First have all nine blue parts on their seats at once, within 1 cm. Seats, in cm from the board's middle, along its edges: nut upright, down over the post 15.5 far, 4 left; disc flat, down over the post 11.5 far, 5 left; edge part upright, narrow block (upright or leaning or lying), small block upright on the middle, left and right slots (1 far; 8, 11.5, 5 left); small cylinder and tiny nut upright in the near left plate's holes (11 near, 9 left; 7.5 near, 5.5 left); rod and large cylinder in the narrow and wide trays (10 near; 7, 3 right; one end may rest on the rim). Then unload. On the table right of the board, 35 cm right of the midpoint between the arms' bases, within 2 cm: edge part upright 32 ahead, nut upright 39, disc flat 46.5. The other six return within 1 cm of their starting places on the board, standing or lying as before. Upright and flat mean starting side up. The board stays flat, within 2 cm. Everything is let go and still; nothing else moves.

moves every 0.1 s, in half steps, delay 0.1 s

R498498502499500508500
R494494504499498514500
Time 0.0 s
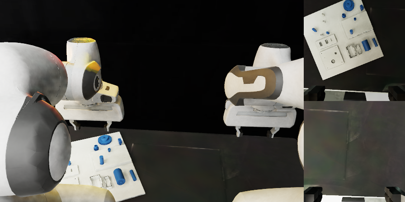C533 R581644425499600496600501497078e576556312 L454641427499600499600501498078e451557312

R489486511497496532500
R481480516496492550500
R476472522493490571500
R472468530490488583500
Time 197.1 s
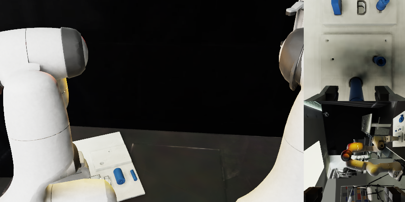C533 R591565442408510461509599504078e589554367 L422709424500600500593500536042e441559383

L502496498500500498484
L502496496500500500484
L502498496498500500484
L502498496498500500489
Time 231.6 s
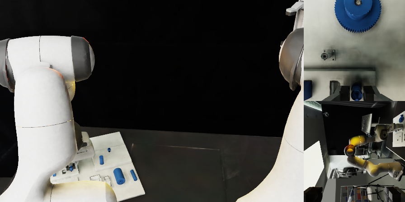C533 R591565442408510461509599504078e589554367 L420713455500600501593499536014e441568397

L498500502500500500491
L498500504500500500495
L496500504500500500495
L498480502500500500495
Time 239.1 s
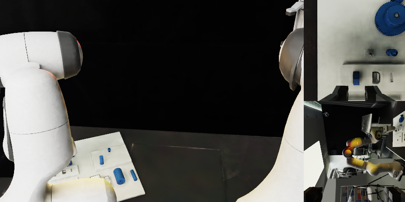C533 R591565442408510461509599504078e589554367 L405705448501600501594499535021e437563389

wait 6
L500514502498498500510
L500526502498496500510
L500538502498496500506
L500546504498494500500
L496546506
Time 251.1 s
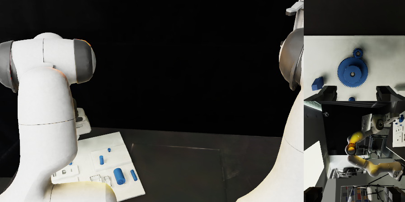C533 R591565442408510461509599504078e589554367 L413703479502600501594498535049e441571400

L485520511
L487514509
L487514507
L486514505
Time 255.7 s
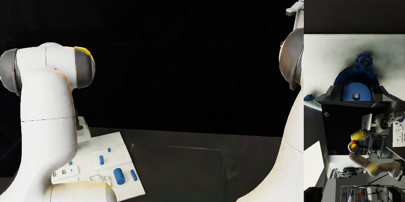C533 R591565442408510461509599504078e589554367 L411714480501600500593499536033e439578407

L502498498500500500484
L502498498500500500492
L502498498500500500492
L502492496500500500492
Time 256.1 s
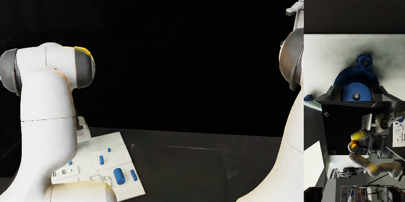C533 R591565442408510461509599504078e589554367 L411714480501600500593499536033e439578407

L502488496
L502478496
L502466496
L502454496
L502446498
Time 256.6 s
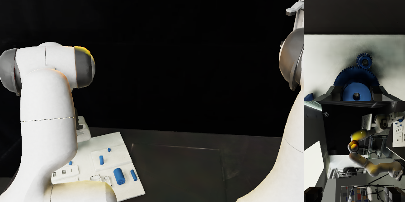C533 R591565442408510461509599504078e589554367 L411712480501600501593499536033e439577406

L502454498
L502466496
L502480494
L501490490
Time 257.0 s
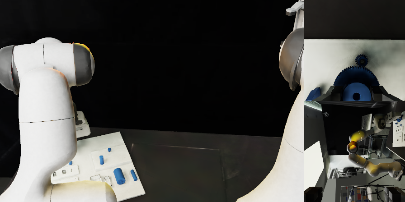C533 R591565442408510461509599504078e589554367 L411707481501600502593498536033e439575404

L501496488
L501496488
L499494490
L500494494
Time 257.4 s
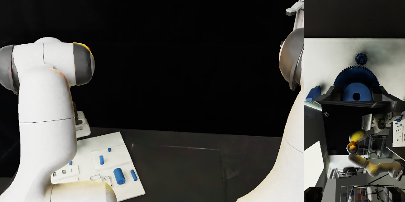C533 R591565442408510461509599504078e589554367 L411707481501600501593498536033e439574403

L498494496
L498496498
hold
hold
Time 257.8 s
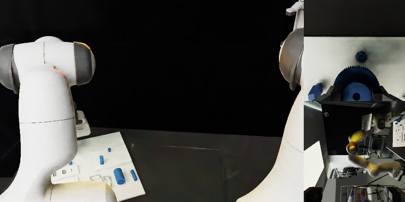C533 R591565442408510461509599504078e589554367 L411706480501600501593499536033e440574403

hold
hold
L522486498
L548470496498500500490
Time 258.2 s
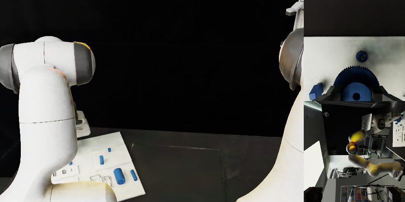C533 R591565442408510461509599504078e589554367 L411706480501600500594499535033e440573402

L600456490500502500490
L643444485500506500490
L681446482500508502490
L699450478500510500490
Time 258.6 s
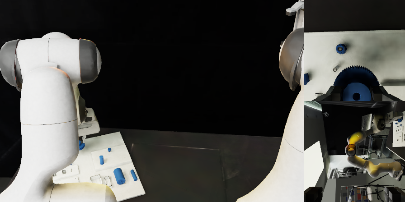C533 R591565442408510461509599504078e589554367 L425701480500600500595500532033e446570399

L705460482500510500490
L704470488502510500490
L698480497502510500490
L697486505500512500490
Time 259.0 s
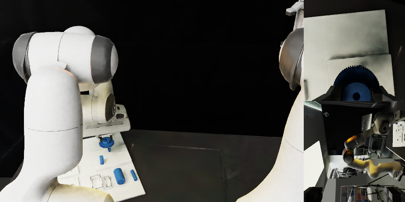C533 R591565442408510461509599504078e589554367 L457695477500600500597500525033e456564393

L698490513500512500490
L699492525500510500490
L701498534500510498490
L704508540500510498490
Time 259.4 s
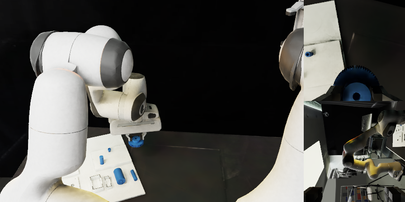C533 R591565442408510461509599504078e589554367 L488692476500600500598500518033e465564391

L706520540500510500490
L708530540498510500490
L711536532498510500490
L713538526498510500490
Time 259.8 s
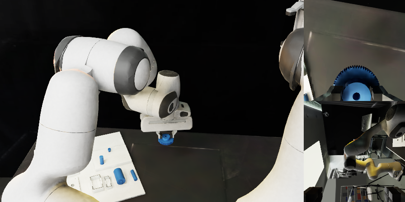C533 R591565442408510461509599504078e589554367 L518690478500600501599500511033e475569393

L714540513500510500490
L715540501500508498490
L715544485500508498490
L714548471498506498490
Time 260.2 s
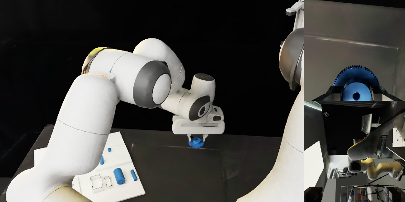C533 R591565442408510461509599504078e589554367 L549693475499600501600501504033e488578396

L713556455498506498490
L715562447498504498490
L700570446
L685576451500500498490
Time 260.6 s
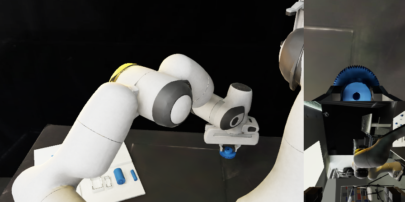C533 R591565442408510461509599504078e589554367 L579697465499600500600501498033e501590395

L646576471
L615574489
L571560509
L540546521498494496490
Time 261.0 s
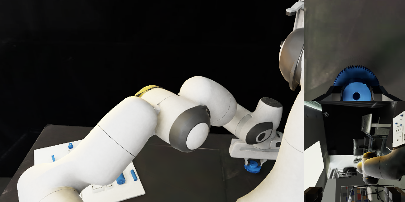C533 R591565442408510461509599504078e589554367 L600706456498600501600502496033e512603393

L520534523498494496490
L512528519498494496490
L509526515498496496490
L507528513
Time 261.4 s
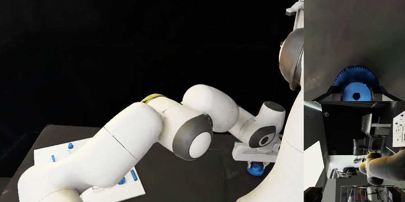C533 R591565442408510461509599504078e589554367 L603709457498600501600502497033e514610394

L507530513
L507530513
L509530513
L509528513500496496490
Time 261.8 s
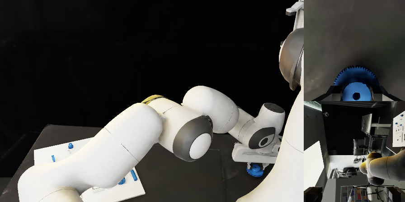C533 R591565442408510461509599504078e589554367 L603711457498600501600502497033e514611394

L509528515500496496490
L509526515500496496490
L509524515500496496490
L509524513500496496490
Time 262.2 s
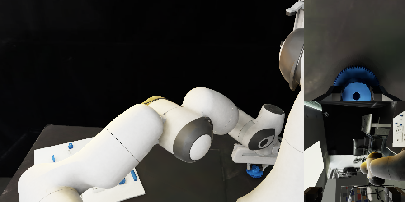C533 R591565442408510461509599504078e589554367 L603712457498600501600502497033e515612394

L509522513500496496490
L509522513500496494490
L509520513500496494490
L509520513500496494490
L509520513500496494490
L509520513500496494490
L509518513500496494490
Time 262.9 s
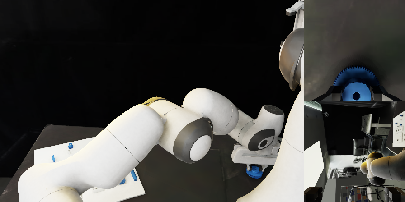C533 R591565442408510461509599504078e589554367 L603713457498600501600502497033e515613395

L509514509498496496490
L508506503
L506506498
L502506494
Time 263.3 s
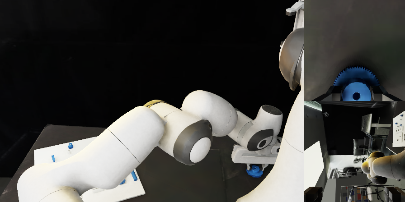C533 R591565442408510461509599504078e589554367 L604714460500600501600500498033e515615395

L499506492
L497506492
L497506492
L497506492
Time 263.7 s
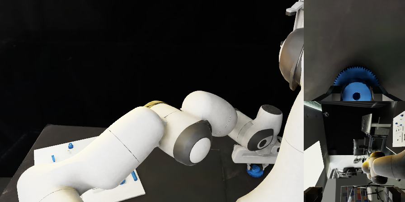C533 R591565442408510461509599504078e589554367 L604715460500600501600500499033e515616396

L497506492
L497506492
L497506492
L498506494
L498506494
L496502494500500500514
L496500494500500500513
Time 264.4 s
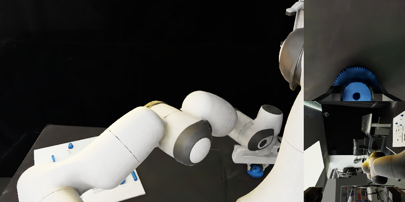C533 R591565442408510461509599504078e589554367 L604715459500600500600500499033e515616396

L496484496500500500511
L498462500
L498440500
L496420502
